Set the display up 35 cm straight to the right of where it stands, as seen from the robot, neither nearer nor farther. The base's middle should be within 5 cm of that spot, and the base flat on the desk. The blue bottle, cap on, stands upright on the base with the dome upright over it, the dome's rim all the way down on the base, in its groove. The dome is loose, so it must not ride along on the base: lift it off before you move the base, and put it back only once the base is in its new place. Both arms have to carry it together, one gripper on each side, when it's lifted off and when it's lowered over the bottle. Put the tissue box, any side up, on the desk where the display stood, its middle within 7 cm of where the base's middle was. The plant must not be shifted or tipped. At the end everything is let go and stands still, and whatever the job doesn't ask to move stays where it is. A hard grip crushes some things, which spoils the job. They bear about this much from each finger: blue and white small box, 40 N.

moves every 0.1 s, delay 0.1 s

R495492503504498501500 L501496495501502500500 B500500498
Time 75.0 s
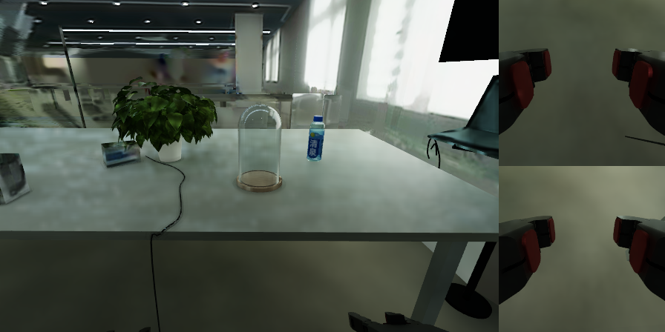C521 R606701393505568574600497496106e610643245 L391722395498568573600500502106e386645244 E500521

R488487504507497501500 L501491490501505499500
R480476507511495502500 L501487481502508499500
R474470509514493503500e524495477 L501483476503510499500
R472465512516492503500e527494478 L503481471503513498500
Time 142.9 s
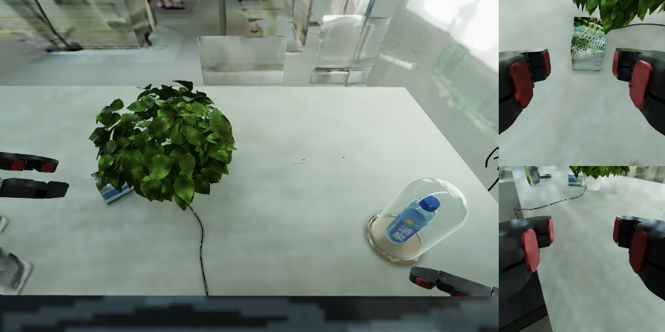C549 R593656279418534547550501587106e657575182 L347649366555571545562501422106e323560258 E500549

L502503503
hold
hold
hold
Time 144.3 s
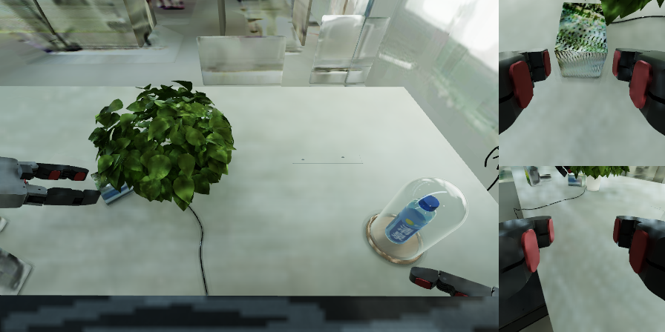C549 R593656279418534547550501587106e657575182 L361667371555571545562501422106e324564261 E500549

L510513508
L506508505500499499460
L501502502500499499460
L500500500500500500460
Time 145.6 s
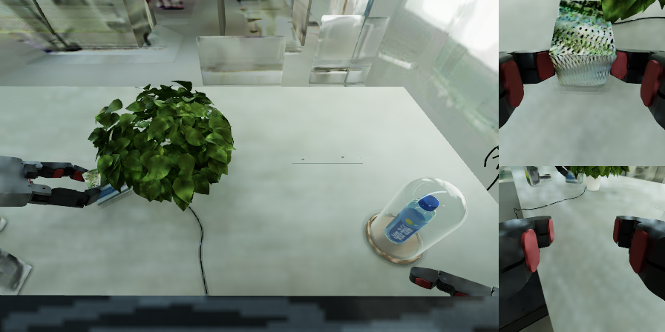C549 R593656279418534547550501587106e657575182 L362667371555571544562501422062e324564261 E500549

L499496500
hold
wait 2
L507500490500503500490
L513500481500505500490
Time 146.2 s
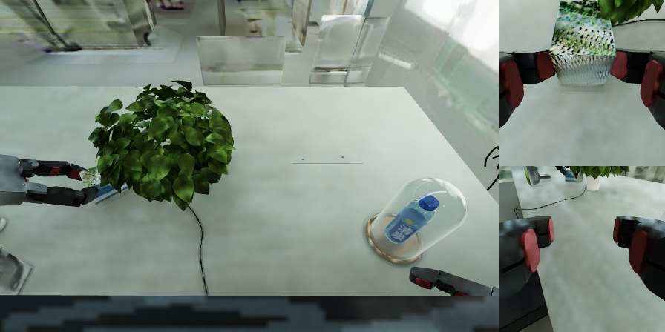C549 R593656279418534547550501587106e657575182 L362665370555571544562501421062e323563259 E500549

L522500470500508500490
L528500461500510500490
L533500459500512500490
L536500460500512500490
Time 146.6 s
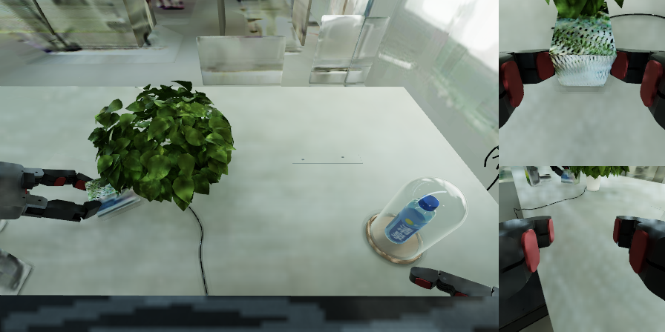C549 R593656279418534547550501587106e657575182 L372665357561571536551500414062e321563253 E500549

L541500462500511500490
L542499464500511500490
L544500469500511501490
L546501472500510501490
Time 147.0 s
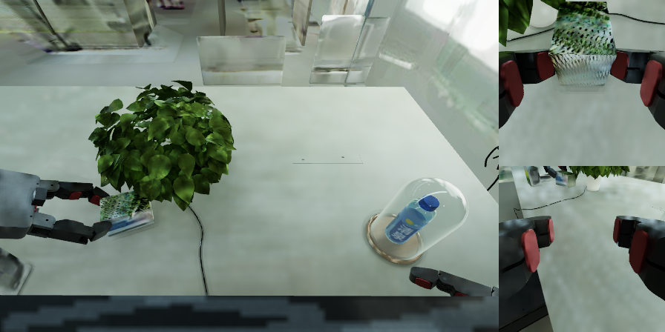C549 R593656279418534547550501587106e657575182 L390665340566571525536500407062e320564247 E500549

L548500475500509500490
L550500477501509500490
L551501480501508500490
L552501482500508500490
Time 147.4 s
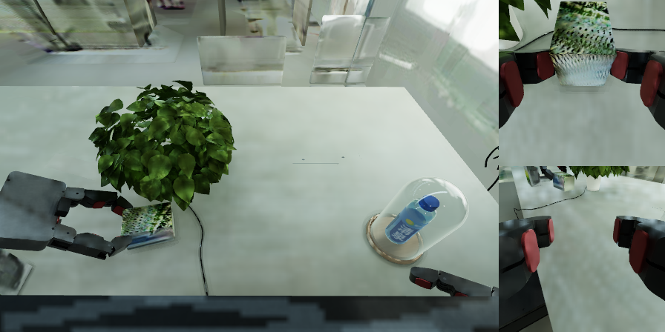C549 R593656279418534547550501587106e657575182 L411665330569571517523500403062e320563248 E500549

L553500485500507500490
L554500488500506500490
L555501492500505500490e509489535
L556501494500505500490e513487540
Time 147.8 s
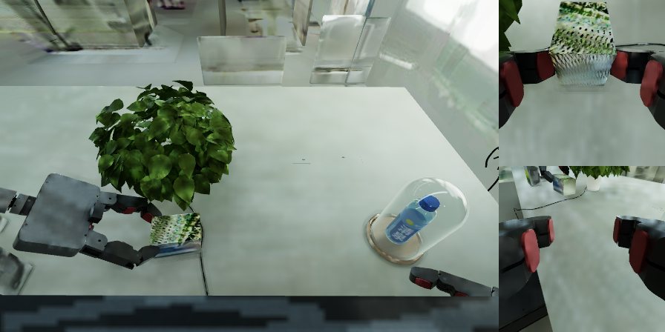C549 R593656279418534547550501587106e657575182 L433665324570571509514500401062e323562257 E500549

L555498500501503500490
L556500501501502500490
L557501502
L557501505
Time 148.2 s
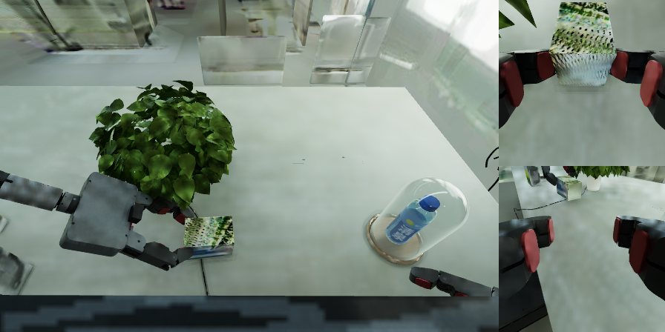C549 R593656279418534547550501587106e657575182 L457665323571570507510500400062e331558275 E500549

L556501506
L556501506
L557501506
L557500506
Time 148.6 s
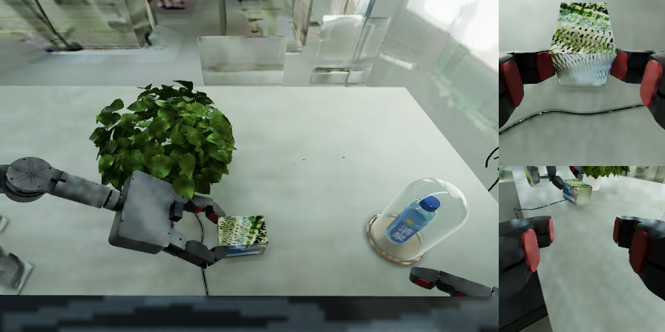C549 R593656279418534547550501587106e657575182 L481665325571570506509500400062e346556292 E500549

L557500506
L557501505
L552504505
L547508504
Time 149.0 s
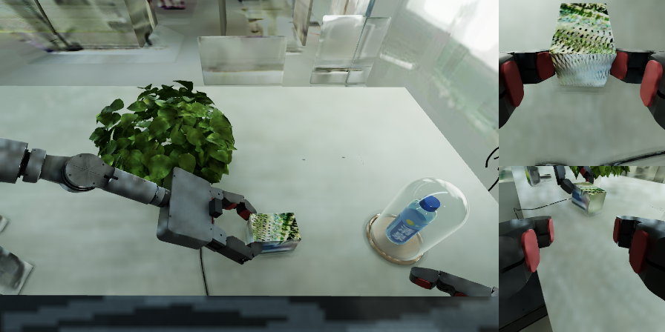C549 R593656279418534547550501587106e657575182 L504666327571570507509500400062e366554305 E500549

L529515502
L512519500
L503512499500500500540
L501503500500500500540
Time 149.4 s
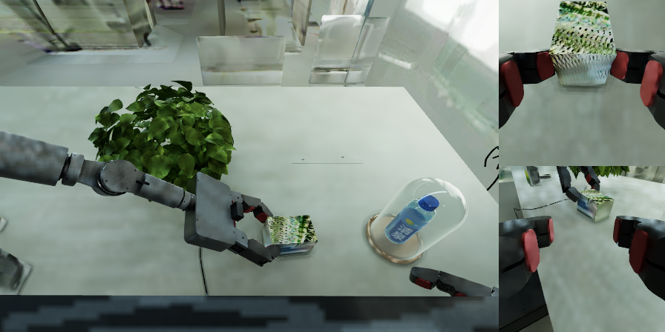C549 R593656279418534547550501587106e657575182 L514672328571570506509500400062e377558309 E500549

L500500501500500500540
L500500500500500500511
L500500500500500500518
L500500500500500500505
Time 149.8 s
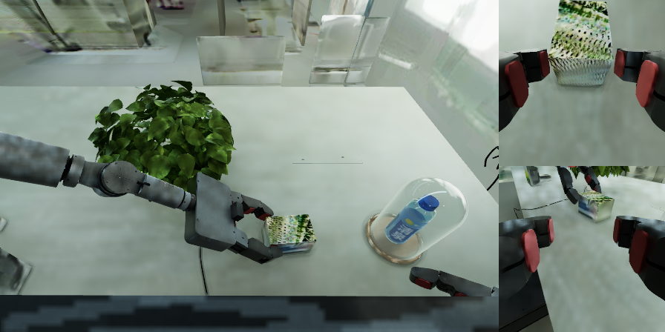C549 R593656279418534547550501587106e657575182 L514672328571570506509500400104e377559309 E500549

hold
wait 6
L502490500
L503481500
L505468501
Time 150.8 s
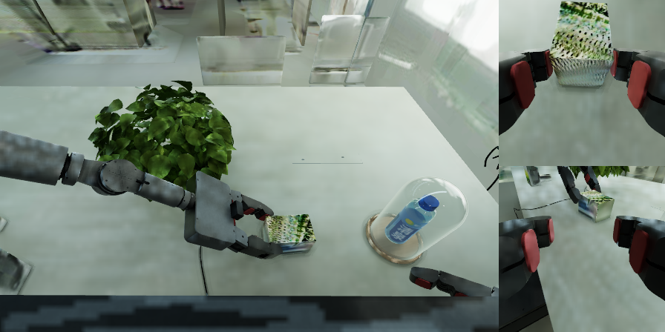C549 R593656279418534547550501587106e657575182 L514670329571570507509500400106e377556309 E500549

L507459500
L498456500
L489458499
L474471499
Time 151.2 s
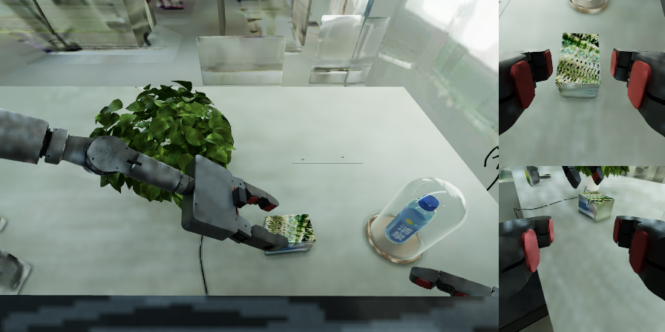C549 R593656279418534547550501587106e657575182 L516653327571570506508500400106e377543307 E500549

L462482499
L467490499
L477494498
L488496500
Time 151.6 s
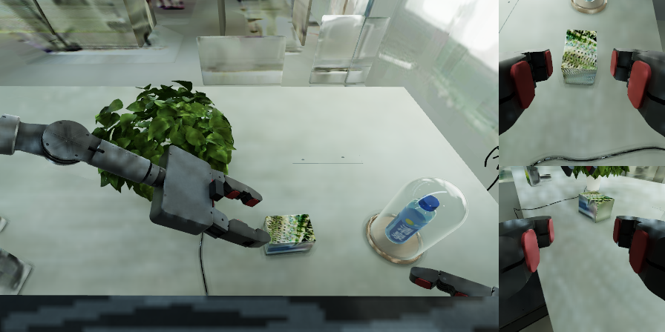C549 R593656279418534547550501587106e657575182 L503646327571570506509500400106e365538302 E500549

L496499500
hold
hold
hold
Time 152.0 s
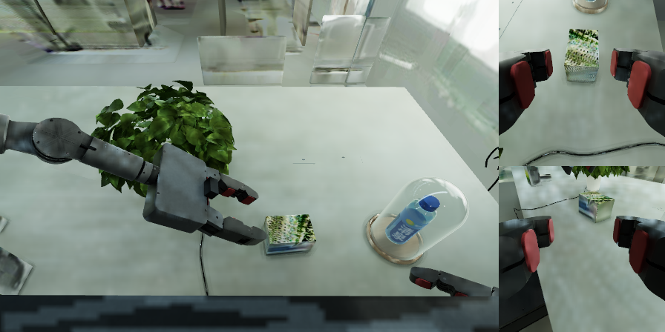C549 R593656279418534547550501587106e657575182 L501645328571570507509500400106e363538301 E500549

hold
hold
hold
hold
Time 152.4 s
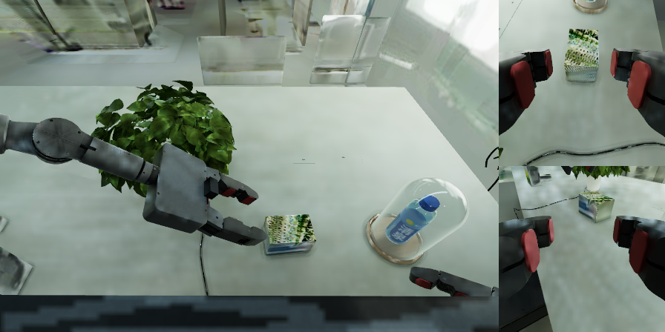C549 R593656279418534547550501587106e657575182 L501645328571570507509500400106e363538301 E500549

hold
hold
hold
hold
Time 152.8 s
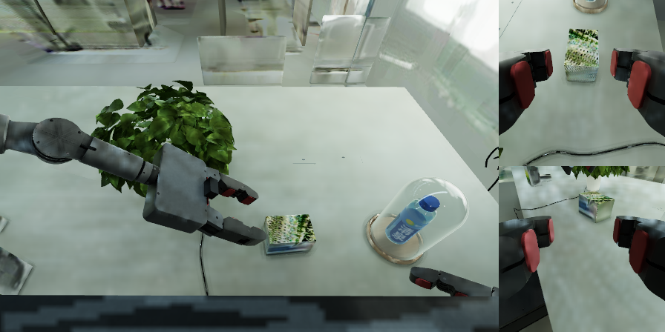C549 R593656279418534547550501587106e657575182 L501645328571570507509500400106e363538301 E500549

hold
hold
hold
hold
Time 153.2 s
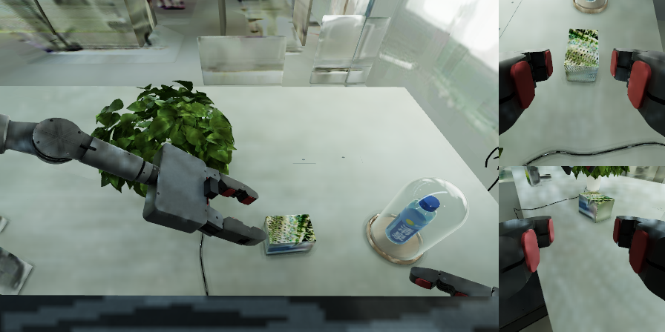C549 R593656279418534547550501587106e657575182 L501645328571570507509500400106e363538301 E500549

done
